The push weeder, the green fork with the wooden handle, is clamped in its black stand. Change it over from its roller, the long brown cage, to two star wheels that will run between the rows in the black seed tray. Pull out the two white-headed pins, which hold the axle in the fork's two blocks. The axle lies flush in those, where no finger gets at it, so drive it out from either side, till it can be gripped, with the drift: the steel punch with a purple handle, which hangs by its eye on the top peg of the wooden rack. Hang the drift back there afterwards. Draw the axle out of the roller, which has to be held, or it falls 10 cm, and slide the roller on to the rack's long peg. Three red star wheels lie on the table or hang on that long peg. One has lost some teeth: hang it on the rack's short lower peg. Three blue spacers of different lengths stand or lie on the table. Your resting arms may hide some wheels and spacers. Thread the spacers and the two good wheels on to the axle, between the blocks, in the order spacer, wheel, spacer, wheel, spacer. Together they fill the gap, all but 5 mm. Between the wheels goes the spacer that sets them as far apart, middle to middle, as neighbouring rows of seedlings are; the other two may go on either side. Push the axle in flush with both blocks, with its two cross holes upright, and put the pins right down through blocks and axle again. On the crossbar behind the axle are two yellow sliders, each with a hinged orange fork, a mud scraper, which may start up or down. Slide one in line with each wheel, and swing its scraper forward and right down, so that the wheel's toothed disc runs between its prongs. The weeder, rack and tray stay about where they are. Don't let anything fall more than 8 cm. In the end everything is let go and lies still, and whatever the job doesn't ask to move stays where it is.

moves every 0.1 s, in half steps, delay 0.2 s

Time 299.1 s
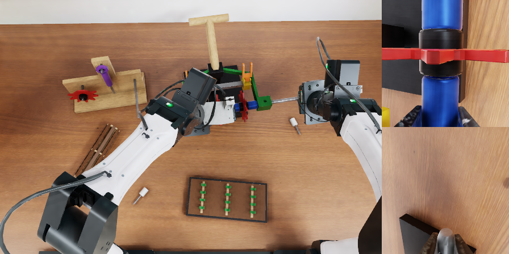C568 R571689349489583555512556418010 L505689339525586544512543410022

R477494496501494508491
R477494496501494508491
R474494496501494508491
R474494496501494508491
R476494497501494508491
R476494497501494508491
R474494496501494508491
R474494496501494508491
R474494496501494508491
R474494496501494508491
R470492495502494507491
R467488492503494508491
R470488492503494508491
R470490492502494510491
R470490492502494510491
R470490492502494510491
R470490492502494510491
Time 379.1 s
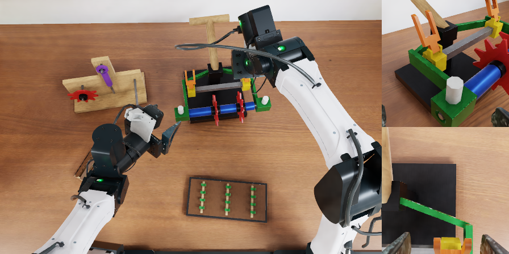C568 R533672365492585552599501513046 L482678331558529576580497440071

R509526492493500496500 L445494481495502512500
R509526492493500496500 L435494480495500512500
R509526492493500496500 L435490480497502513500
R509526492494500498500 L432492481495502514500
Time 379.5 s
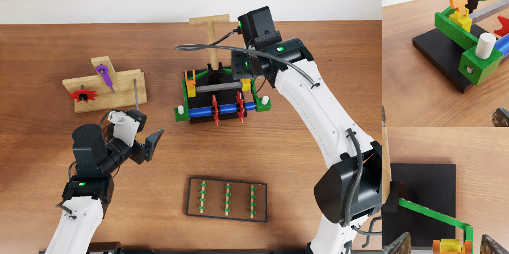C568 R533673365492585552599501512046 L471682328553541574583494444072

R509526492494500498500 L429494481497502516500
R507520492494500498500 L454486489505506512500
R505514494 L454490489502506513500
R507512495 L445502487495502512500
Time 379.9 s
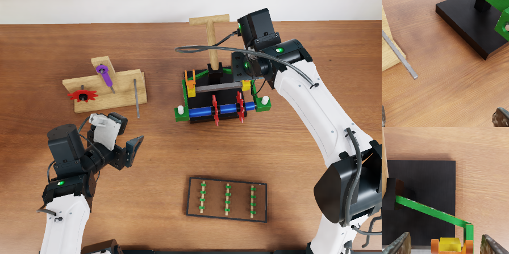C568 R533675365493586551599501512046 L458685324546553571586494449072

R507512495 L435508486494500513500
R504512495 L431510488493500515500
R504512495 L428514488491500516500
R505512494 L431514491493500518500
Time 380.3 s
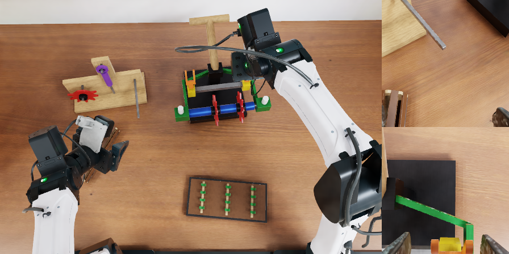C568 R533675365493586551599501512046 L448688321540562568588495452072

R507512495 L437522493493500518500
R505512494 L444526494493500518500
R505512494 L451526495493500515500
R505512494 L464518495494500510500
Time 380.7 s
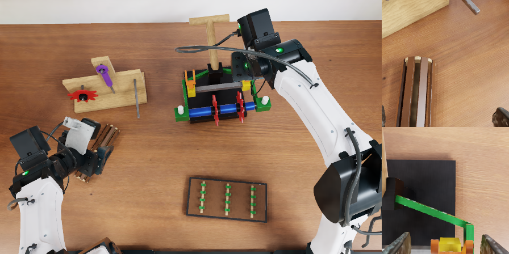C568 R533675365493586550599501512046 L437693319534570562589497455072

R507512495 L473516500498500509500
R507512495 L482514503
R504512495 L483514504500500503500
R502512494 L489516501
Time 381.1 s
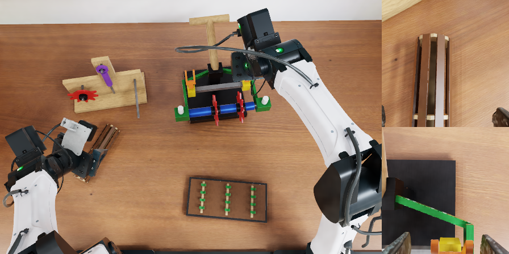C568 R533675365493586550599501512046 L432698319530575559589500454072

R502512494 L489516501
R504512495 L490510502502498501500
R505512494 L496512499
R504512495 L498514499
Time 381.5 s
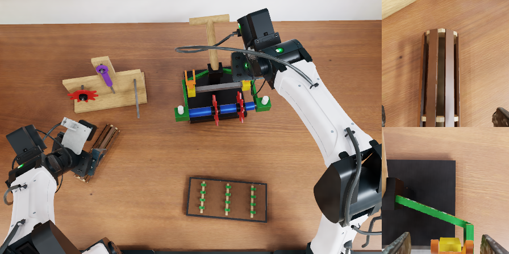C568 R533675365493586550599501512046 L431700320529576558589501454072

R504512495 L503514497
R504512495 L505514491
R504512495 L506512490498498493500
R502512494 L506510490500498494500
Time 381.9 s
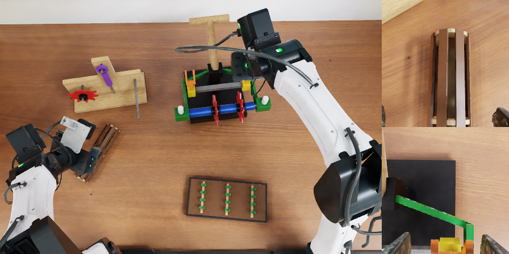C568 R533675365493586550599501512046 L430701321527576559589503455072

R502512494 L509510489500500494500
R504508495 L509510489498500493500
R503506497 L509510487498498493500
R503506497 L509510487498500493500
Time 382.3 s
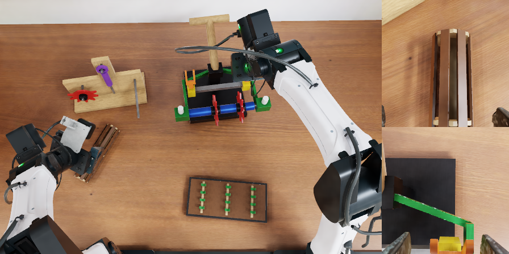C568 R533675364493586550599501512046 L429701321527576559589504455072

R503506497 L509510487498500493500
R503506497 L511510488498500493500
R503506497 L511510488498500493500
R503506497 L511510488498500493500
R503506497 L511510488498500493500
R503504497 L511510488498500493500
L511508488498500493500
L508504491
L505500497
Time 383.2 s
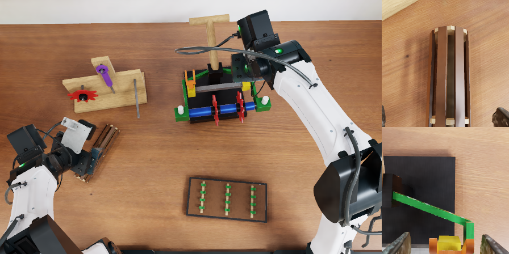C568 R533676364493587549599501512046 L430702321527577558589503455072

L505500497
L505500497
L505500497
L504498498
L504498498
L503498497
hold
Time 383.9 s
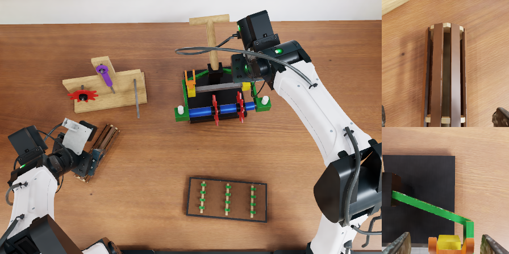C568 R533676364493587549599501512046 L430702320528577558589502455072

hold
hold
hold
hold
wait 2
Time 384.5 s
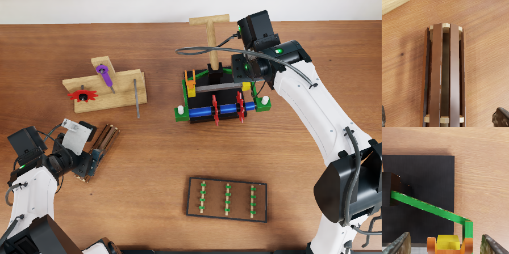C568 R533676364493587549599500513046 L430702320529576558589501455072

hold
hold
R500498500500500500495
R500498500500500500495
R499498502500500500495
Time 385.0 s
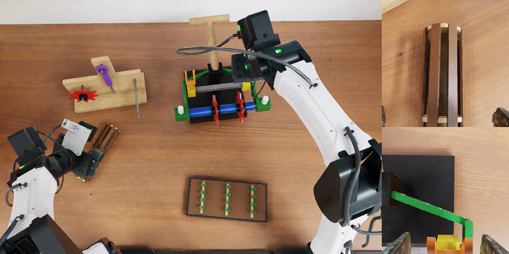C568 R533676364494587549599500513045 L431702320529576558589500455072

R499498502502500501495
R497498503502500501495
R497498503502500501495
R497496503502500501495
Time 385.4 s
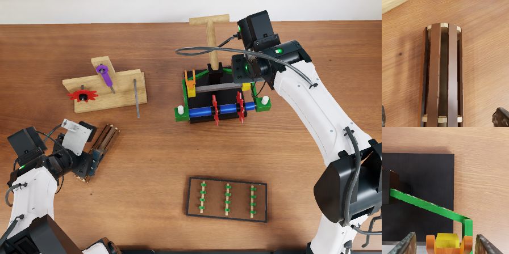C568 R533677363494587548599500513038 L431702320529576558589500455072

R497496503502500501495
R497496503502500501495
R497494503502500501495
R497494503502500501495
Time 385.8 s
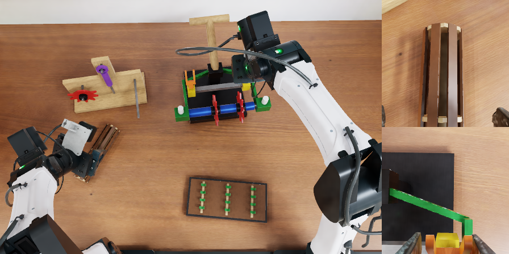C568 R533677363494587548599500513030 L431702320529576558589500455072

R497496503502500501495
R495494503502500501495
R495496503502500501495
R495494503502500501495
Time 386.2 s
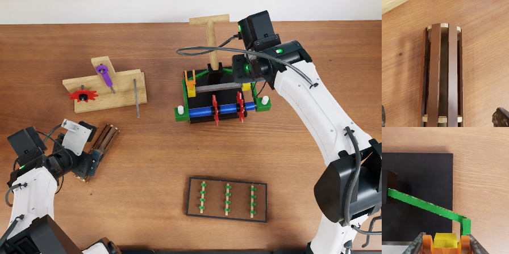C568 R534677363494587548599500512025 L431702320529576558589500455072

R495494503502500501495
R489494498502498501509 L500506503
R481492491 L503512505
R475490483 L505524510
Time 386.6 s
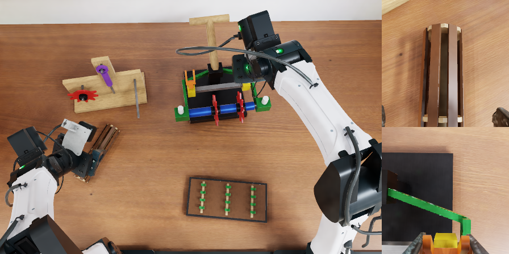C568 R534677363494587548599500512025 L431702320529576558589500455072

R471486475 L508538515
R467486468 L512552516
R459486459 L518562516493500496500
R461488450 L515556513491498498500
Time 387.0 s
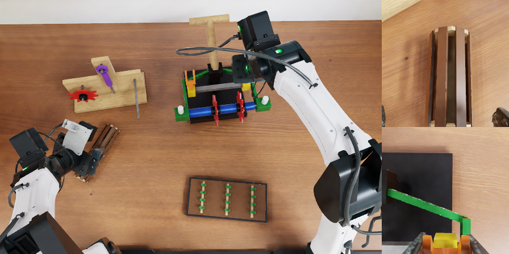C568 R534677363495587549599499511025 L430704322528574561589503455072

R464490444 L512550508491498498500
R469498441499494504500 L506538505490498499500
R473506442499494504500 L506532502492498501500
R478514446498496506500 L505524504493498502500
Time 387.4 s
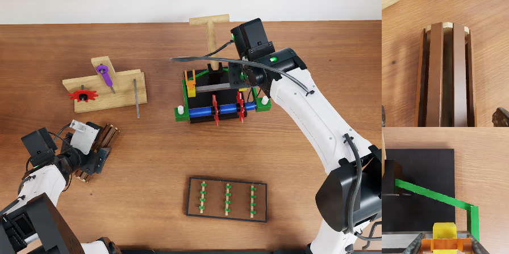C568 R532677359497586550599498510025 L432711324529574561589502455072

R478520455496496505500 L503520503494498500500
R481518464496496505500 L503520500494498500500
R479520469496496505500 L503518500494500500500
R480524472495496503500 L503518500494500500500
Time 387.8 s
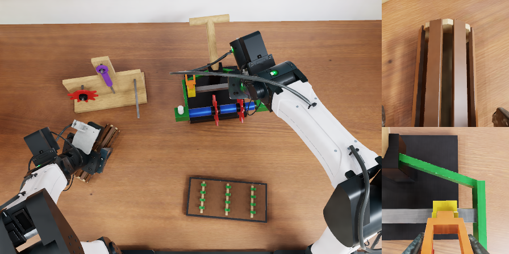C568 R532678354496586551599498510025 L432712324529574560589502455072

R481528470493496502500 L503516500494500500500
R481528473493496502500 L503516500494500500500
R482528479495496503500 L503516500494500500500
R482528481495496503500 L502516501494500500500
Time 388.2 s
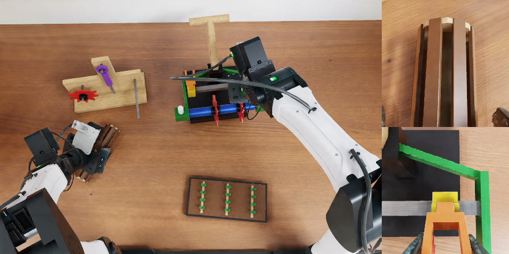C568 R531680353496586551599498511025 L432712324529574560589501455072

R482528481495496503500 L502516501494500500500
R482528481493496502500 L502512501
R482528481492496501500 L500508503
R482528481492496501500 L500508503
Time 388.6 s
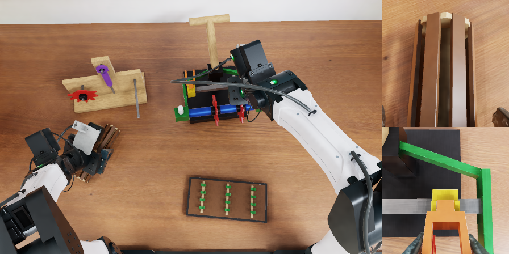C568 R531680352495585552599499511025 L433713324529575559589500455072

R482528481492496501500 L500508503
R482528481492496501500 L500508503
R482528481492496501500 L500508503
R482528481492496501500 L500506503
R482528481492496501500 L499502504
R482528481492496501500 L499500504
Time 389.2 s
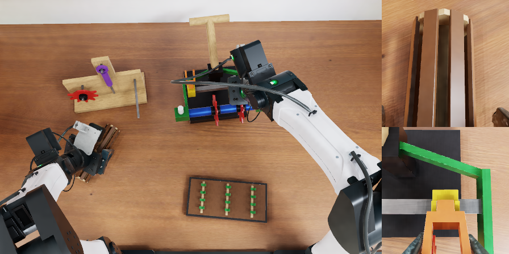C568 R531680352495585553599499510025 L433714324529576558589500455072

R482528481492496501500 L499498504
R483528480492496501500 L499498504
R483528480492496501500 L499498504
R482526481492496501500 L497498503
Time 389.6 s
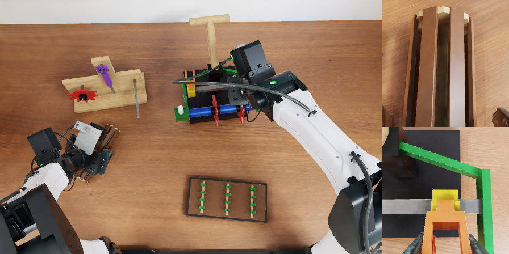C568 R531680352495585553599499510025 L433715324529576558589500455072

R482526481490496502500 L499498504
R482528481490496502500 L499496504
R482526481492496501500 L497498503
R482528481492496501514 L499496504502500501493
R482526481490496502500 L499496504502500501493
R483520486493496502496 L499496504502500501486
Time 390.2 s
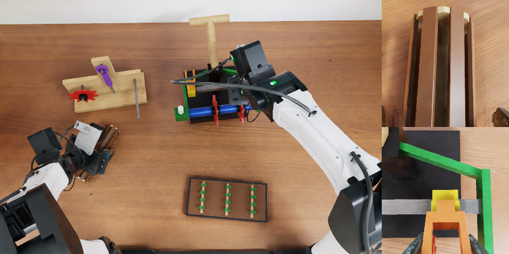C568 R531681352496585553599499511028 L433715324529576558589500455071

R490498499500500503491 L497496503502500501486
R492492501 L497496503502500501486
R490490502 L499496504502500501486
R490490502 L499496504502500501486
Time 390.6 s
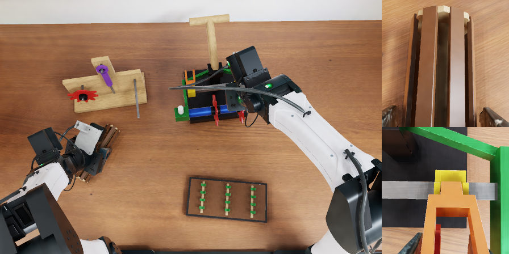C568 R530685350495587548599498512029 L433715324529576558590500455052

R490492502 L499496504502500501486
R490490502 L497496503502500501486
R490490502 L497496503503500500493
R490490502 L497496503503500500493
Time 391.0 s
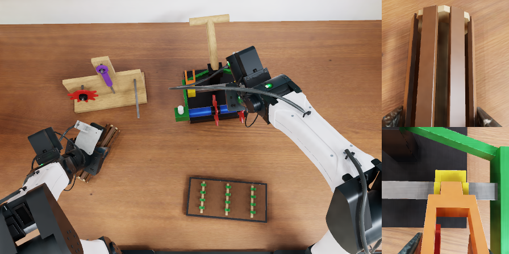C568 R530685350495587548599498512029 L433715324529576558590500455043

R489486504 L499488502500500500493
R489482506 L499478502
R488472511 L499454502503498500490
R487460518503500505500 L499430502
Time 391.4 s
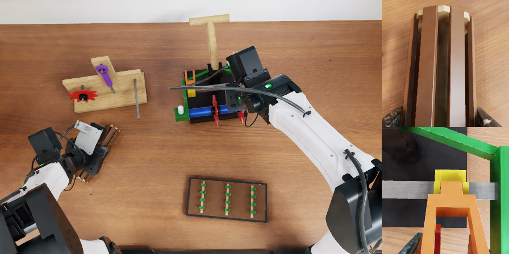C568 R530685349495588548599498512029 L433715324529577557590500455043

R483450525508500507500 L507418492509488505490
R484446528508500507500 L512412489515480507490
R489452525508500507500 L532434472513468509490
R489458525508500507500 L550472448505458504490
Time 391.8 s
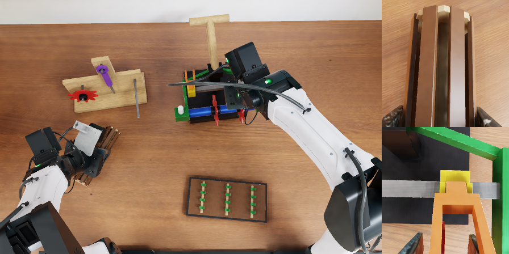C568 R529683350495589546599499513029 L435708321527578557591499458043

R491466519506500505500 L537494455500462500490
R493472518507500504500 L530500465500454503490
R493474515507502504500 L539504468499448507490
R493476515507502504500 L529502472499456504490
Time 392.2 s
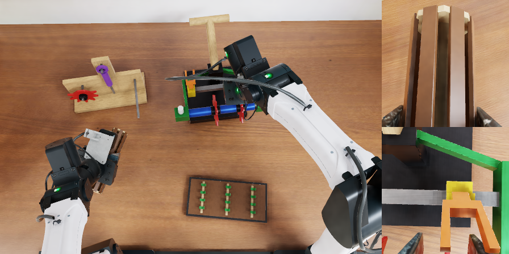C568 R528680351494589546599500514029 L444702314517575563595505470043

R495476514507502504500 L520498486500446506490
R497476516507502504500 L528500495501440508490
R497476516507502504500 L539498507503440508490
R497476516507502504500 L518492521506438508490
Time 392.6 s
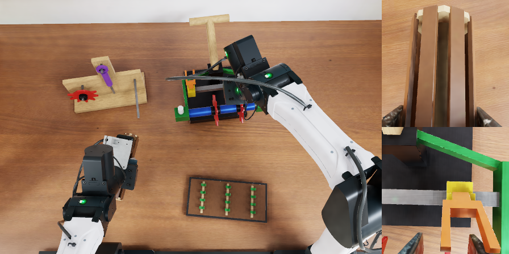C568 R528680351494589546599500514029 L456702311506577564598507482043

R495476514507502504500 L507472538513442506490
R495476514507502504500 L498460538519456503490
R495478514506502502500 L496462541517468502490
R495478514506502502500 L494468540514476502490
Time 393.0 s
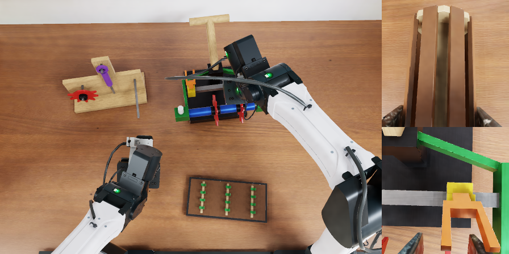C568 R528680351494588546599500514029 L463706310490579560599512501043

R497480513506502502500 L500470543511482502490
R498484509 L500470540513488501490
R498484509 L497468540513492501490
R499484510 L496470539511494502490
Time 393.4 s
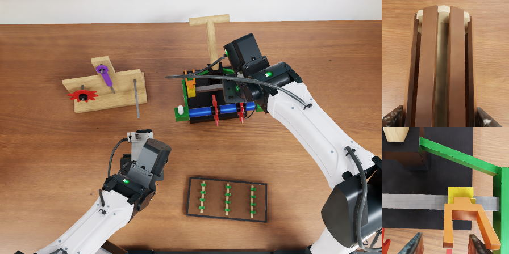C568 R528679352493588547599500514029 L463706314483578560599513511043

R499484510 L494472537509494502490
R499484510 L491472535509494502490
R498484509 L490472533509494502490
R498484509 L492472530509496502490
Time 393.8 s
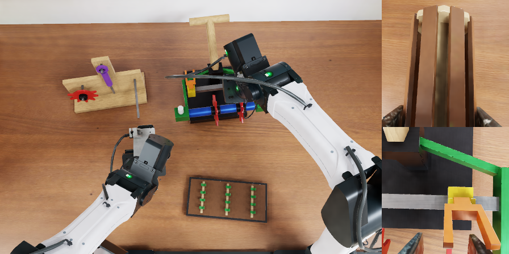C568 R528679352493588547599500514029 L464705316483578560598512513043

R499486507 L492474527509498502490
R499486507 L493474523509498502490
R499486507 L494474522509498502490
R499486507 L493476520509498502490
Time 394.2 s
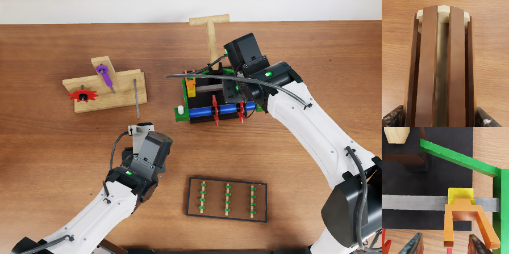C568 R528679352493588547599500514029 L464705318482577561598512514043

R499488507 L493476520509498502490
R499488507 L494476519507498504490
R500490506 L493478518507498504490
R500490506 L493476518507498504490
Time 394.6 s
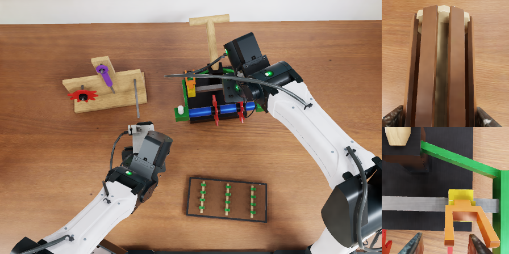C568 R528678352493588548599501513029 L464705318482577561598511514043

R500490506 L493478518507498504490
R499492504 L493478518507498504490
R500496503 L493478518507498504490
R502496501 L493478518507498504490
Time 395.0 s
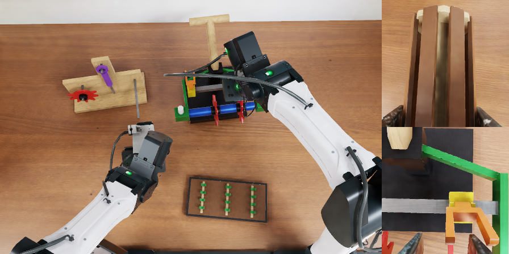C568 R527678352493587548599501513029 L464705318482577561598511514043

R502496501 L493478518507498504490
R502496501 L493478518506498502490
L494482513
R502496501 L496490507
R503496503 L497494503
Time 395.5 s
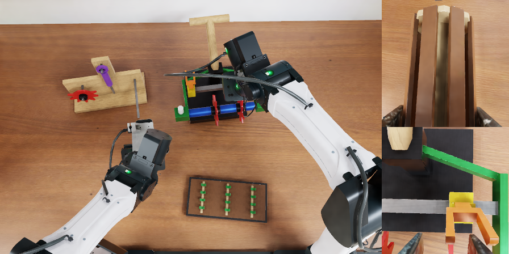C568 R527678352493587548599501513029 L464703320482576563598512515043

L497494503
L497494503
L497494503
L497494503
L496494502
L497496500
hold
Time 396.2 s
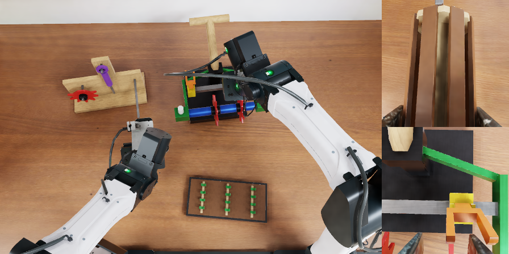C568 R527677353493587549599501513029 L463702320481575563598512515043

hold
hold
R501498496500500500516 L498498506
R501494493500500500516 L497498513
R506490490501502498507 L498498511
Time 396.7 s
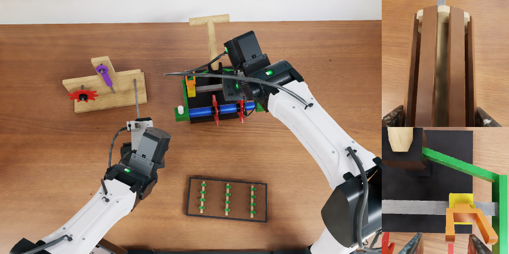C568 R527677353493587549599501513033 L463702321481575563598512515043

R512486489 L502502507
R521482494 L506506502
R527480497 L504506501
R521480500 L504506501
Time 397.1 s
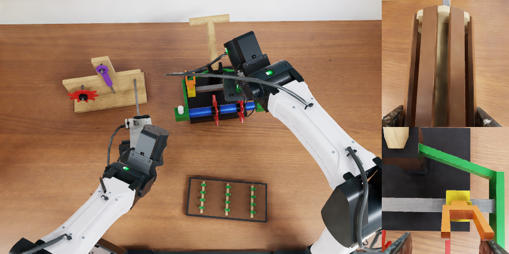C568 R528678352494588548599500512044 L462701322480575563598513516043

R516480503 L504504501
R508480507 L504504501
R504482511 L504504501
R501484517 L506504502
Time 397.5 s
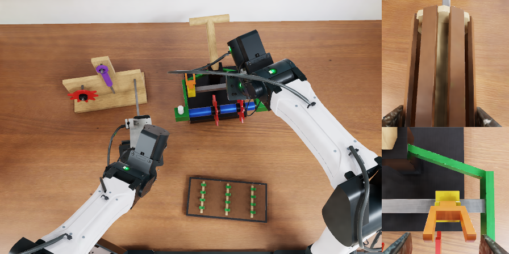C568 R530677353495588548599500511044 L462701322480575563598513516043

R504494514 L504504501
R502504515 L504504501
R502512515 L504504501
R502512510 L504504501
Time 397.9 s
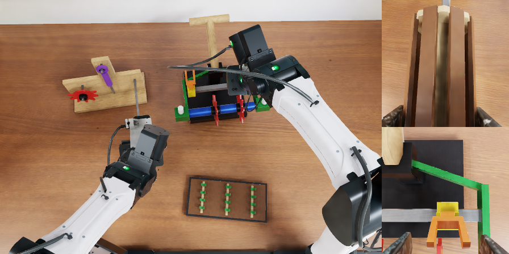C568 R530674355494586551599501511044 L462701322480575563598513516043

R502510504 L504504501
R502506501 L504504501
R502506501 L504504501
R502506501 L504504501
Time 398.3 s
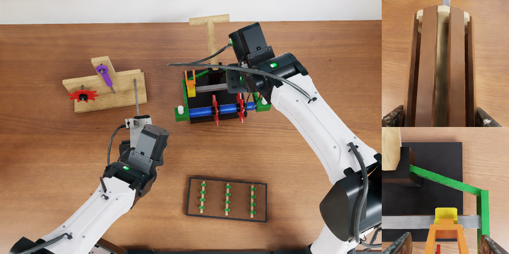C568 R530675356495586550599500511044 L462701322480575563598513516043

R502508501 L504502501
R502508501
R502508501
R502508501
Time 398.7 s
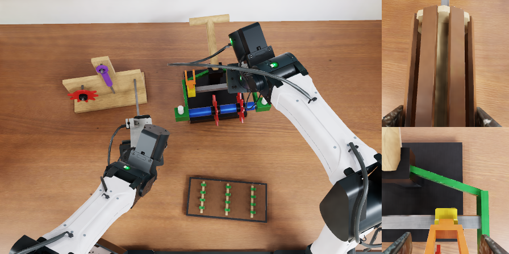C568 R530675356495586550599500511044 L462702322480575563598513516043

R502508501
R502508501
R502506501
R500504500
R497502500
hold
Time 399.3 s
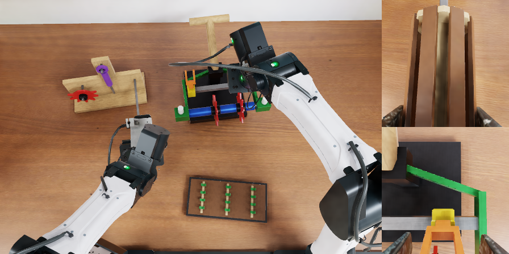C568 R531675357495587550599500511044 L463702322481575563598512515043

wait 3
R498502499499500502493
R498502499499500502493
R498502499500500500486
R500500500500500500489
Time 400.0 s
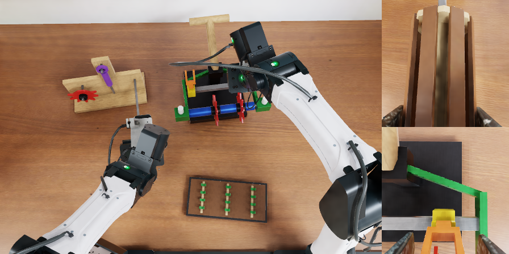C568 R530675357494587549599500512040 L463702322481575563598512515043

R501500498500502500494
hold
hold
hold
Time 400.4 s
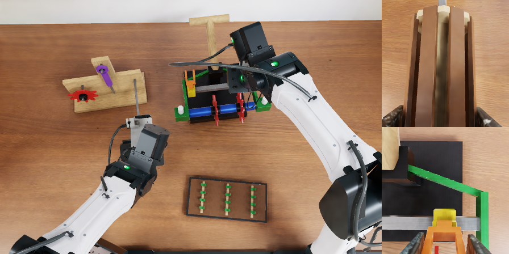C568 R530675357494587549599500512027 L463702322481575563598512515043

R491500498 L499502502
R486500495499498502500 L499504502
R487500497 L499504502
R484500497 L496504502
R480500496 L496504505
R481500497 L496502507
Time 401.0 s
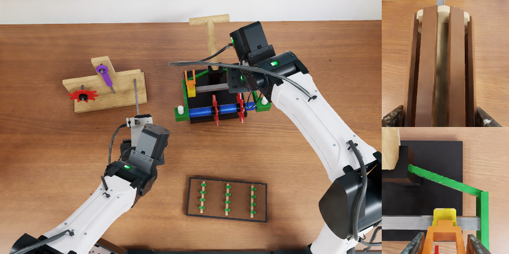C568 R530675357494587549599500512027 L463702323481575563598512515043

R483500496 L495502509
R484500497 L495500509
R484500497 L495500509
R484500497 L496500507
